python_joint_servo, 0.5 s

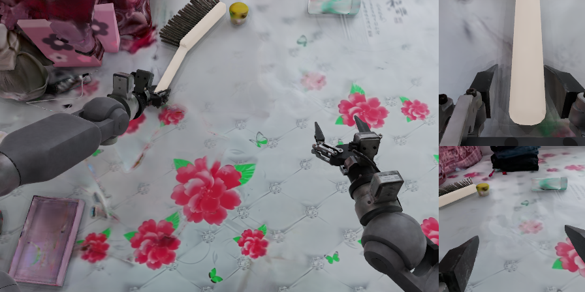R joints -58 31 12 132 66 -23 40, 540 -210 172, 95 15 -27, 16 -99 2, 88. L joints 140 52 -74 -75 -116 3 -7, 743 241 13, 73 -23 -65, -29 -96 1, 45. Camera 154 2 855, 43 6 -90, 3 -100 -6
right.servo_j([-1.008, 0.545, 0.209, 2.302, 1.147, -0.394, 0.702])
right.gripper.move(0.088)
left.servo_j([2.442, 0.912, -1.289, -1.306, -2.019, 0.051, -0.126])
left.gripper.move(0.045)

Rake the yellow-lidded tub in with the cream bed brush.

right.servo_j([-0.996, 0.526, 0.189, 2.302, 1.163, -0.373, 0.712])
left.servo_j([2.516, 1.026, -1.298, -1.007, -1.971, 0.101, 0.145])
left.gripper.move(0.002)
